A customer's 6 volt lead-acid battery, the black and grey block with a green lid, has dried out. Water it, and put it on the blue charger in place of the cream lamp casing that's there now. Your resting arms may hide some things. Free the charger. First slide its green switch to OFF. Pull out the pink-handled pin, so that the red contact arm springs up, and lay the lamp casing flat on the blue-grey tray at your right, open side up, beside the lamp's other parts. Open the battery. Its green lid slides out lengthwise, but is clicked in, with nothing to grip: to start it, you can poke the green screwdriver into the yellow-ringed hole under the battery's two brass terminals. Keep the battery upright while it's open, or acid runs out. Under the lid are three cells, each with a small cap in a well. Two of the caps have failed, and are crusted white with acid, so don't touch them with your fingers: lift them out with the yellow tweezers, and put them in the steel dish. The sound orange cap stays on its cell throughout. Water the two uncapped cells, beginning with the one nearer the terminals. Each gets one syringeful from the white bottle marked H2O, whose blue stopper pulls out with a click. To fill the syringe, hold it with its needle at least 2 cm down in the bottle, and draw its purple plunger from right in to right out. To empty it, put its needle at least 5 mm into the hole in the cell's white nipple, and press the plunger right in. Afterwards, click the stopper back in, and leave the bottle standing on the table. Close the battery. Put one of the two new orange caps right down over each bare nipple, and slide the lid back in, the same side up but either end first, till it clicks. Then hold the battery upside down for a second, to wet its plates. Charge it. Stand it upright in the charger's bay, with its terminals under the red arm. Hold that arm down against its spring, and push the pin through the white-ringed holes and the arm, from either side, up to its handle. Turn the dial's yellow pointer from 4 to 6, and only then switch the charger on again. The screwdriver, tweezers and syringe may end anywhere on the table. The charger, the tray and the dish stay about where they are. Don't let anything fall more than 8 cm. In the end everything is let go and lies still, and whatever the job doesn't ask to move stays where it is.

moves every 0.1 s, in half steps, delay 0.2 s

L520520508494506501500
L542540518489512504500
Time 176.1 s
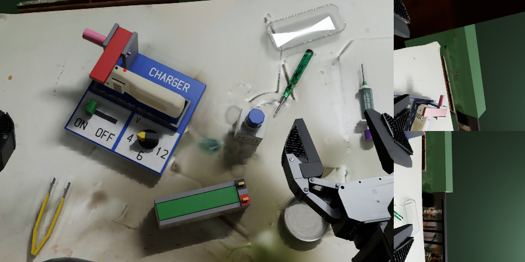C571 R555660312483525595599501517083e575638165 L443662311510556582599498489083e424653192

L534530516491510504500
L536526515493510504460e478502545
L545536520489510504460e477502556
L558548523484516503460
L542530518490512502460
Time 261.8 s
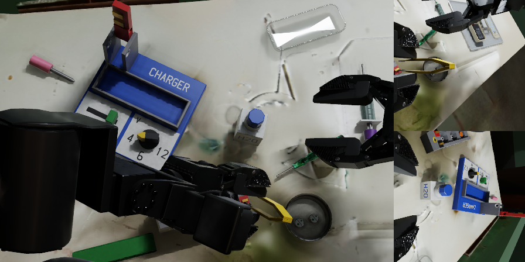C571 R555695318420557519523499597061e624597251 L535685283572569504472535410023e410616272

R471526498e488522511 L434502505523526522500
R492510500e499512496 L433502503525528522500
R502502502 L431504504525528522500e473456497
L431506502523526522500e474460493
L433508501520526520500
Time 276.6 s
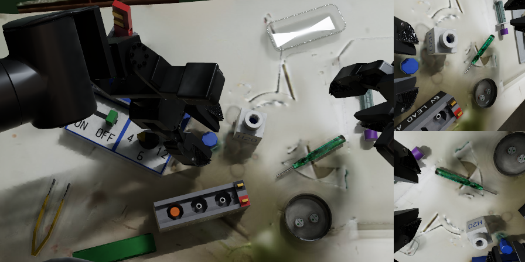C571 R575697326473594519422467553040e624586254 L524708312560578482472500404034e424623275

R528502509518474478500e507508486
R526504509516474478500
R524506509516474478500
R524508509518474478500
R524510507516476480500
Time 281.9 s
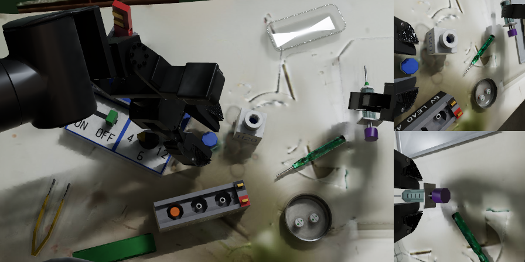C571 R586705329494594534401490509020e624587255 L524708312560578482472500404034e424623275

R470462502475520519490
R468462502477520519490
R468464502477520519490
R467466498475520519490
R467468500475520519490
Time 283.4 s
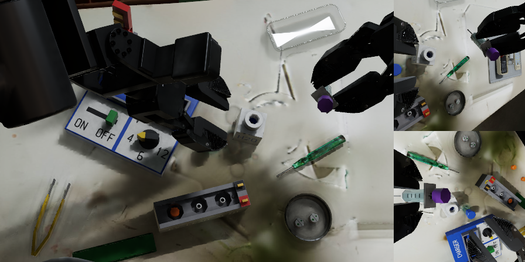C571 R561684325452587486431472567020e613589268 L526686314570571496493502400034e414620272

R476488493482512512490 L515438505499480486500
R476490495484512511490 L513440505500480488500
R470486494481516516490 L516434509499476486500
R474488493484512513490 L515440503500482488500
R470488494482514514490 L511448502500484490500
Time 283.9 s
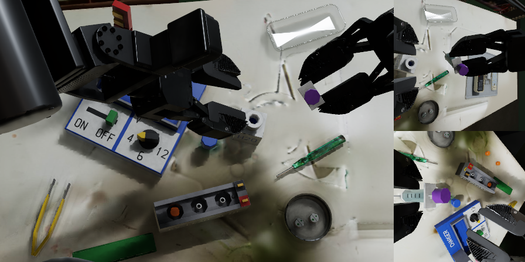C571 R554680323440577480444477580020e612591269 L530671317577563511513501401034e411622269

R460480494477518519490 L511448504500482490500
R455482489473520520490 L510466500500490492500
R459488488475518519490 L505488497
R472492491484510513490e504518491
R478498494487508509490
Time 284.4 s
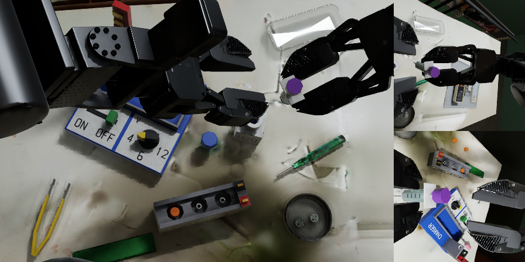C571 R545677321426563477460487591020e612595268 L533660318579557521526500403034e411625267

R475494497488512511490
R474496495488510511490
R481500496490508510490
R487498498493504506490
R494504499495504505490
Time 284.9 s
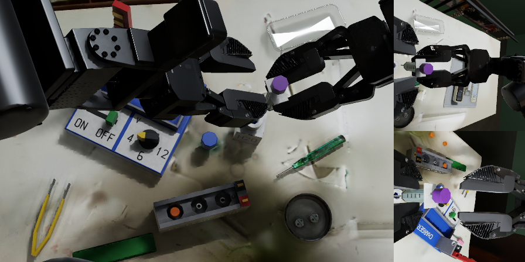C571 R540676319418553477469495595020e612598267 L533660317580557521526500403034e411625267

R493506504495504505490
R494510499495504505490
R494508501495506505490
R496504503497504505490
hold
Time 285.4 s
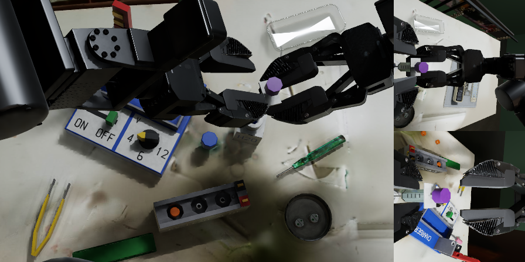C571 R538679319416548477473499596020e611601268 L533660317580557521526500403034e411625267

R498496502
R498494502
R498496502
R498496502
R498494502
R498494502
R498494502
R499494504
R499494504
R498496502
R498496502
R498496502
R498496502
R498496502
R499496504
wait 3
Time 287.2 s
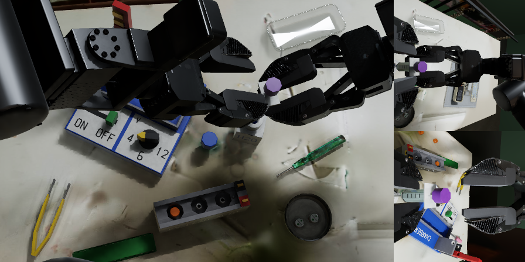C571 R538679319415547477474500597020e610603268 L533660317580557521526500403034e411625267

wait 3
R502510500502500498490 L509516504
R502520502 L518532507
R502526500 L523544503
R502530498 L525544501
R502528498 L523544503
R502528498 L523546503
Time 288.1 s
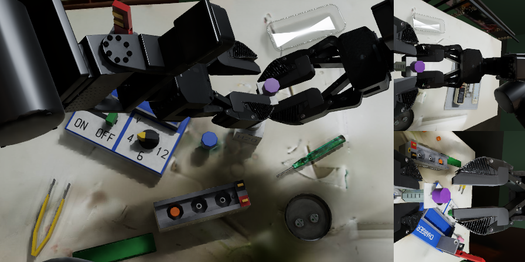C571 R538682320415548478474499597020e609604268 L536666319580556522526500403034e413627267

R504528497 L515540501
R502528498 L505532497
R502518498 L500518498
R502508498 L500508500
L500502502500500500474
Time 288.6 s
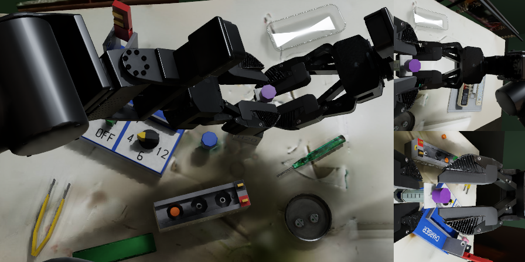C571 R538688320415548478474499597020e606609269 L540674319580556521526500403034e417630266

R500502498 L500502502500500500474
R499504496 L500502500500500500480
R500502498 L500502500498500500490
L500502500498500500490
L500502500498500500490
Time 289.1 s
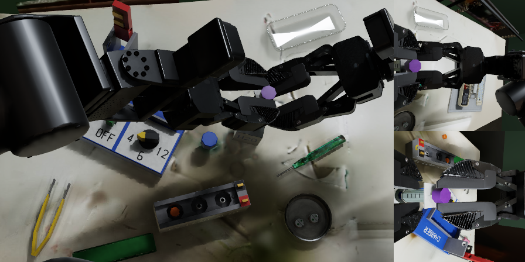C571 R538688320415548478474499597020e606609269 L540674319580556521526500403020e417630266

L500488500
L500474500
R502504498 L502462500
R504504499 L502460502
R504504499 L502470502
R502504500 L502476502
L502478502
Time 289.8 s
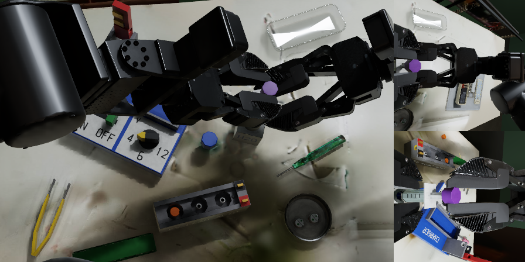C571 R538688320415547477474499597020e606609269 L539669319579557521526499403020e417629268

L502476502
L502478502e506504501
L502484502e506506499
R504502499 L504486501
L502484500
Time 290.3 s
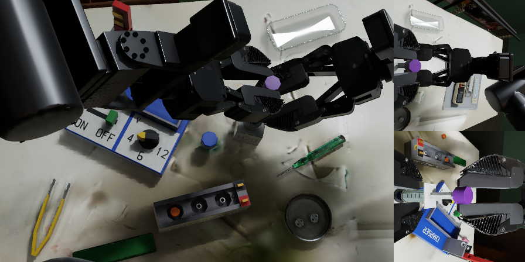C571 R538688320415547478474499597020e606609269 L539665319579557521526499403020e417628268

L502482500
L502486502502500500514
L504488501502500500511
R502502500 L504490501502500500508
L502496500
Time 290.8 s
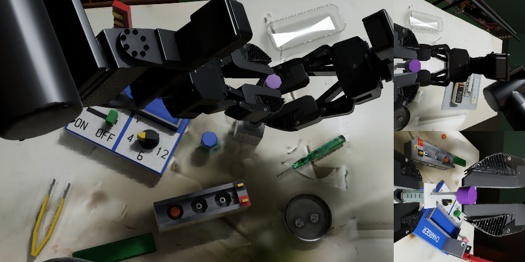C571 R538688320415548478474499597020e606609269 L539664319579557521526499403024e417628268

L502496500
L502496500
hold
L502496502
L502496502
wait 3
R500484500 L500486502
R500470500 L500472500
R500460502 L500462502
R500460500 L500460502
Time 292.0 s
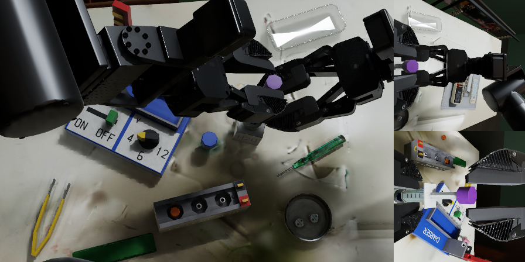C571 R538687319415548478474500597020e607608269 L539662319579558521526500403028e418627269

R497456496 L500458498
R496454491 L498454492
R485458468 L489458467
R477466446 L481466447
R476472442 L479478445
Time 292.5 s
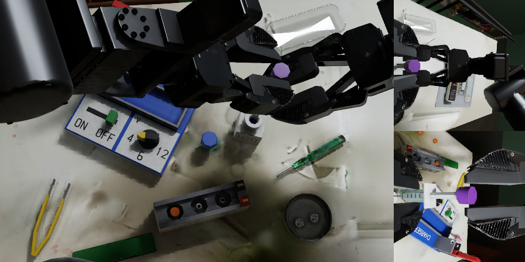C571 R538677318415548478475499597020e613600266 L539652318579557521526500403028e418625271

R474484440 L476494444
R472496434 L473504438e474528460
R474502432e527502460 L474510434e475530458
R475510438e522508465 L478518439
R473514446 L477524446
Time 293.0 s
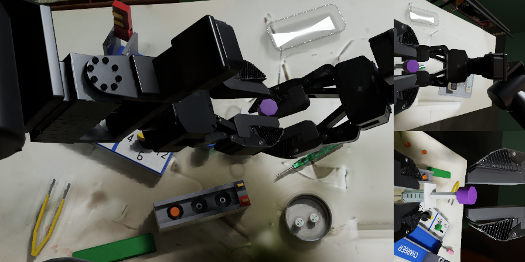C571 R532673304415548478474499597020e620594258 L533648303579557521526500403029e413628265

R478516451 L480526451
R486516460 L486522460
R493510475 L491514477
R494514483 L493518487
R496520489 L496520491
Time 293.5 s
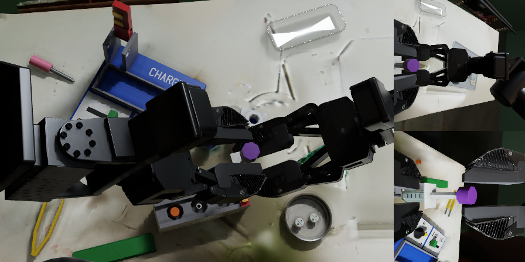C571 R527676293415548478474499597020e623596253 L529653292579557521526500403029e407632257

R497522486 L495524487
R498516492 L498520488
R498514492 L496518491
R498514492 L498516490
R498516492 L496516491
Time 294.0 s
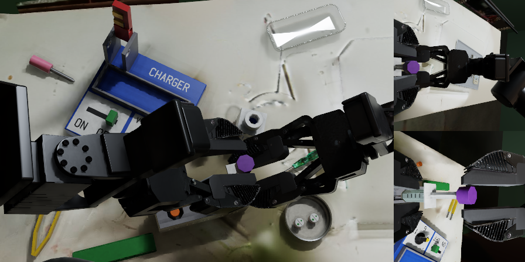C571 R526680290415548478474499597020e623597253 L528657290579557522526500403029e405633254

R499514494 L498514490
R499508496 L498510492
R499504496 L499506496
L500504498
L500504498
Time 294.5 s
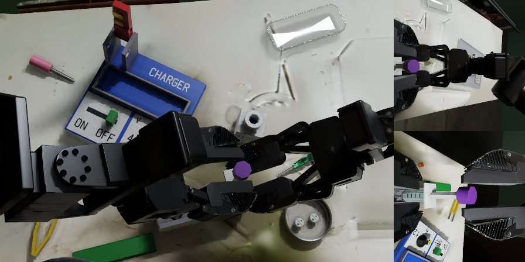C571 R526683289415548478474499597020e622598254 L528659289579557521526500403029e403633253

hold
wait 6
R500506502 L498506500
R498510502 L498510500
R500512502 L498512500
R500512502 L500512500
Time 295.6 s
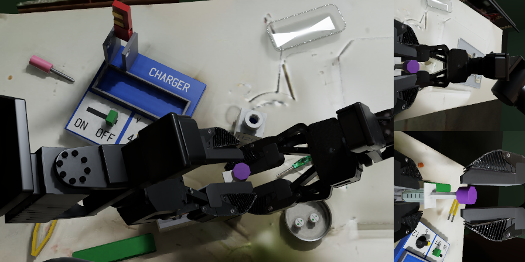C571 R526683289415548477474499597020e622599254 L528660289579557521526500403029e403633252

R502514502 L500514500
R502512502 L500512500
R502512502 L500514500
R502512502 L500514500500498498500
R502512502 L500514500
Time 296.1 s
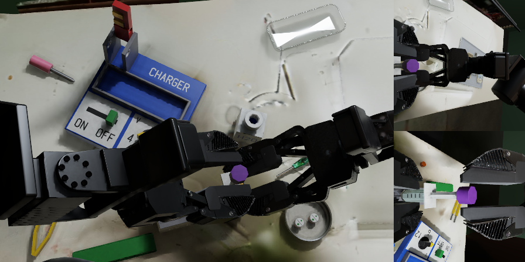C571 R526686289415548477474499597020e621600255 L528663289579557521526500403029e402634251

R502514502 L498514500
R500500500500500500490 L500500500
R500500500 L500500500
hold
hold
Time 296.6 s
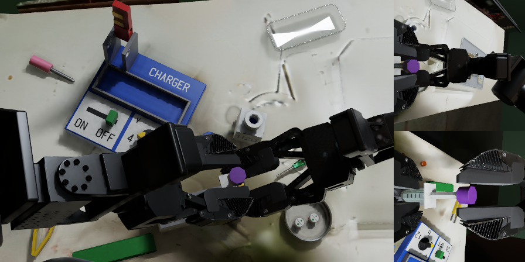C571 R525687288415547477474499596020e620601256 L528665288580557522526500404029e402634249

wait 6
R500496502 L500494500
R500494500 L498490500
R505494503 L502490502
R509498506 L505494505
R507504507 L504502501
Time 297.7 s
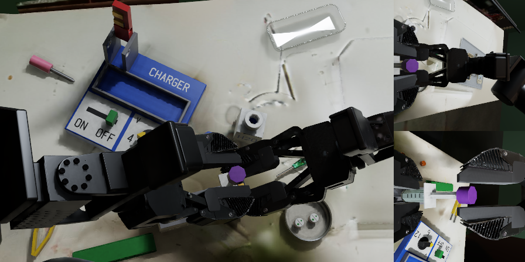C571 R525687289415547477474499596020e620601256 L528664289580556522527500404029e402634250

R503510504 L498508500
R500510498 L498508498
R500500500 L500500500
R500500500 L500500500
hold
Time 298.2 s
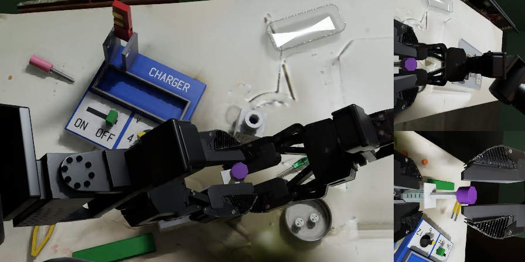C571 R526687290415547478474498597020e620601257 L529663289580556522526500404029e403634250

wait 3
R500498498 L498500500
R500494498 L496498501
R501494494 L495498497
R504496491 L496500493
R505500493500502498490 L500502492
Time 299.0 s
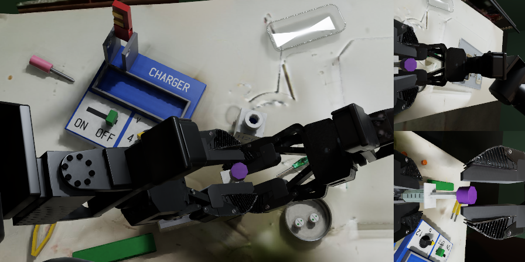C571 R526687290415547477474499596020e620601256 L528663289580556522527500404029e403634251

R503506495 L499508494
R500510498 L497512496500502500500
R500512498 L497516496
R500500500 L500500500
R500500500 L500500500
